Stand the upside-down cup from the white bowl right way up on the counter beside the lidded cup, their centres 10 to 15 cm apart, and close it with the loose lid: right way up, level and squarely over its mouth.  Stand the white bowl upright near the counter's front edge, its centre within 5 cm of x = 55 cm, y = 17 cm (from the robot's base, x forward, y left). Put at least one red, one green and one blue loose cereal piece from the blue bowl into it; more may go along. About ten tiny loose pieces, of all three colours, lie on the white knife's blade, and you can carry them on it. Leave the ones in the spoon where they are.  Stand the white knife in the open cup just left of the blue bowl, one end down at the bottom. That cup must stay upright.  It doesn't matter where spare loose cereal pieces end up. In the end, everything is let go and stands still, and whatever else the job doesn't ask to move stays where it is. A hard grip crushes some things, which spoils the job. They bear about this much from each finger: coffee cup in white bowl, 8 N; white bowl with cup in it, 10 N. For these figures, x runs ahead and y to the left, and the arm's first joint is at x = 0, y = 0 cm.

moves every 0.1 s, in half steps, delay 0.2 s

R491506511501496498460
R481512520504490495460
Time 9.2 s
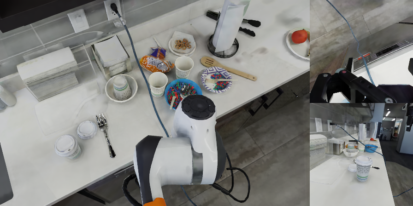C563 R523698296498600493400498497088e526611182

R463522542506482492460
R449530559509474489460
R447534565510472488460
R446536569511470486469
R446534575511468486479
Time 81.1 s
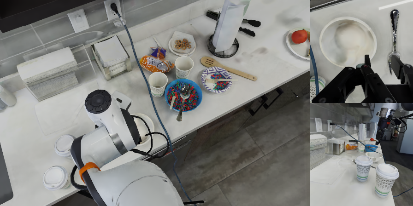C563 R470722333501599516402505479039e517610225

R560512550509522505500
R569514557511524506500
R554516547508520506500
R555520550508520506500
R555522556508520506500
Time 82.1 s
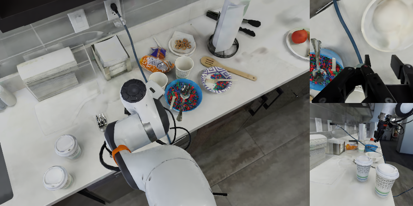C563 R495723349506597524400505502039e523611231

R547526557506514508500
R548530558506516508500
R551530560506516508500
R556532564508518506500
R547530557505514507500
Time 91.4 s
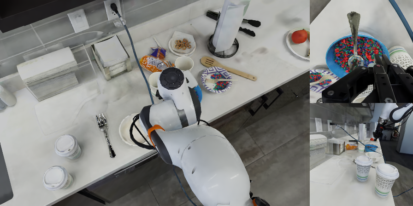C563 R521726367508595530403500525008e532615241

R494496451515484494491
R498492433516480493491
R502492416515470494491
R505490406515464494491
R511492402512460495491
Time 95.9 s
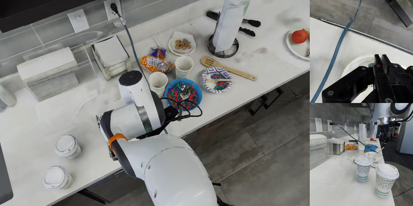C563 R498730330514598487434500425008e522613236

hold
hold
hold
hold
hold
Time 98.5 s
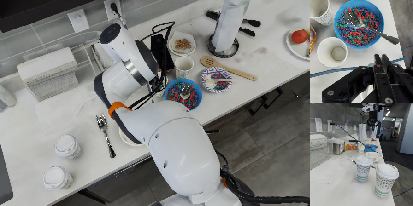C563 R509700371540591512530500404008e524621252

R493490590504452498491
R493492575503460500491
R497496583502460501491
R500498591502458501491
R501500587502460501491
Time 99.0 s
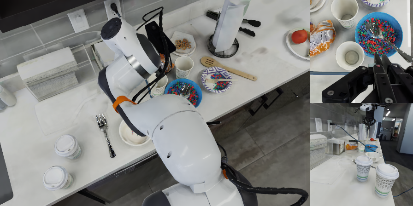C563 R510697383540589523551499414008e524624257

R506506588503464503491
R507510583502470504491
R506510578502472504491
R504510571502476504491
R502508561503478505491
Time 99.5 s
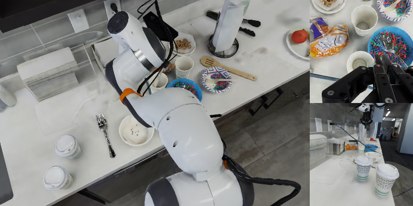C563 R512697396537588530566498425008e526629262

R499506551503482505491
R497506544503484505491
R497504539502486507491
R497504539502486507491
R496504536502486507491
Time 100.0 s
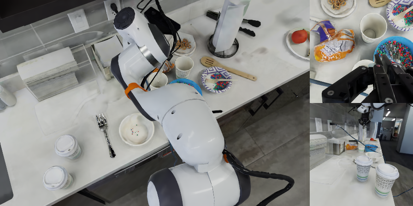C563 R514698403535587533572497430008e527633267

R496506536503486505491e502518517
R495506532503488505491e501516514
R494506526503490505491
R491504521502492507491
R488504518502492507491
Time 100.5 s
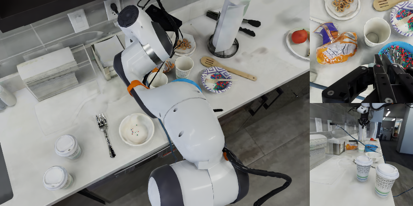C563 R515698407534587535575497434008e527635269

R487504515502492507491
R489504514501494506491
R491506511501494506491
R492504506501496506491
R495502503
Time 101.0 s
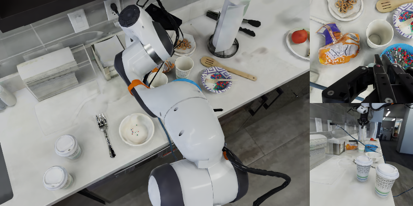C563 R515698408533587536576498435008e527636269

hold
hold
hold
hold
hold
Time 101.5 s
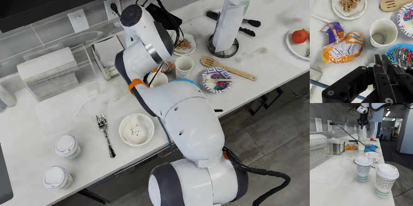C563 R514698409530588537577500437008e527637270

R501516496
R501534496
R499562494
R499586492
R500580490
R500580487
R500572487
R500566487504504495491
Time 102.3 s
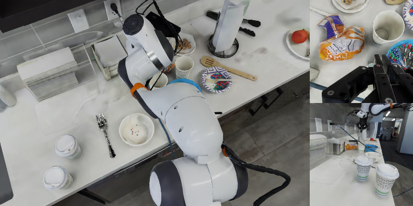C563 R513710409528589536578501438008e528638271

R503546490504504495491
R503540490504504495491
R504532493504504495491
R504532493505502494491
R504530493505502494491
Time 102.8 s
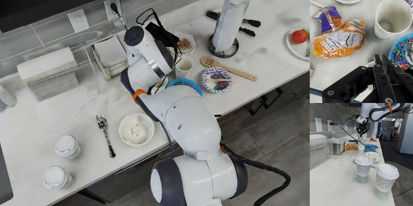C563 R512720408528589535578501437008e528640273

R504528493505502494491
R502522494504502495491
R502520494504502495491
R502518494504502495491
R502520494505502494491
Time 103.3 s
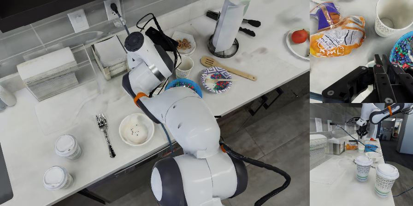C563 R512725407528589536578501437008e528641273

R504516495505502494491
R504512495505504494491
R503506497504504495491
R503502497504502495491
R503500497504502495491
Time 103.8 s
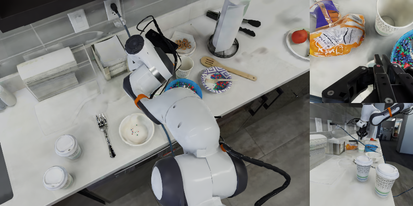C563 R512728407528589536578501437008e529641273

R503500497504502495491
R501502496502502494491
R498502496
R498500496
R501500496
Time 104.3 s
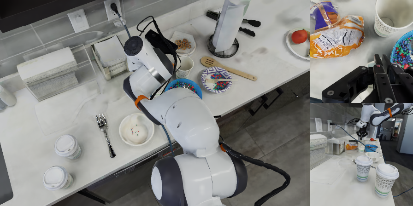C563 R512728407530588537577500436008e528641273

R502500494
R504500495
R504500495
R504500495
R502500494498500499526
R502500494498500499526
R502500494500500500525
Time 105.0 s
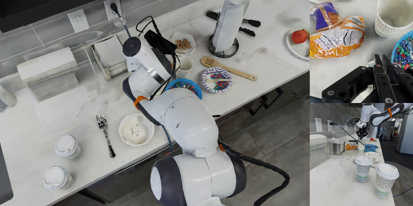C563 R512728407530588537577500436008e528641274

R501494498500500500516
R500490500500500500507
R499490502
R499494502
hold
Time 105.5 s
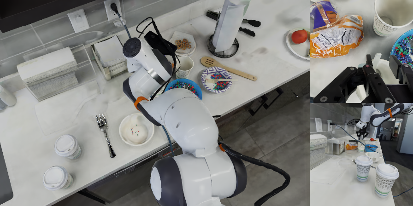C563 R512729407531588537577500436035e528641273

hold
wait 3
R499492502
R499484502
R501456496500500503540
R502430491500500503540
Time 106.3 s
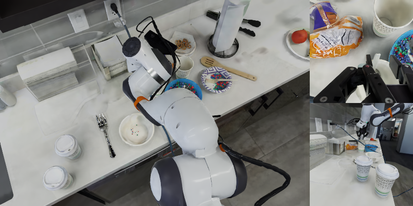C563 R512728406531588536577499436035e528640273

R509404476499500502540
R516388462497498503540
R519404458497498503531
R520428457497498503521
R515464466497496503512
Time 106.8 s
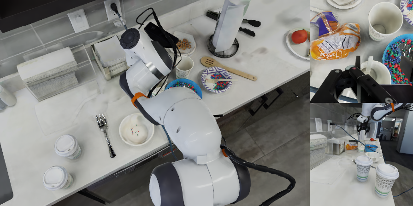C563 R514714405532587537576500435071e528635269

R508492475496496505500
R501506483496496505500
R499510489496496505500
R498506493498496506500
R498502496
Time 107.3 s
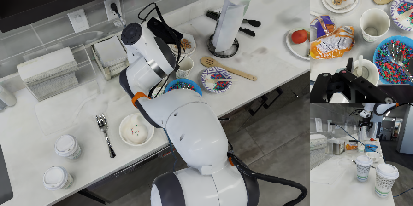C563 R516706401533587537576499435088e529630264

hold
hold
hold
R496500502
R496502502
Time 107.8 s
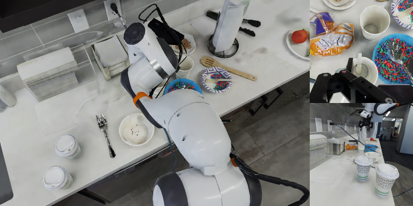C563 R516707400530588536577500436088e530630263

hold
hold
hold
hold
hold
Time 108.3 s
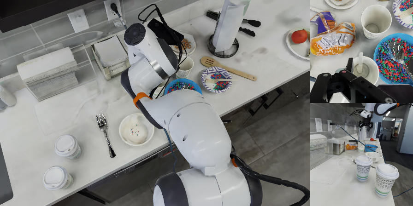C563 R516707400530588537577500437088e530629263

hold
hold
hold
hold
hold
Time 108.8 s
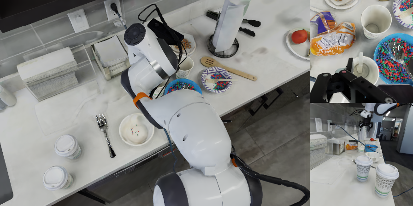C563 R516707400530588537577500437088e530629263

hold
hold
hold
hold
hold
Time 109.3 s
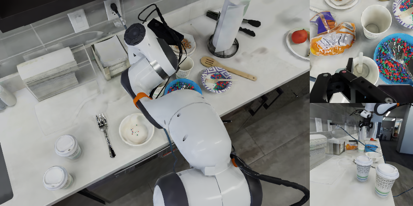C563 R516707400530588537577500437088e530629263

done
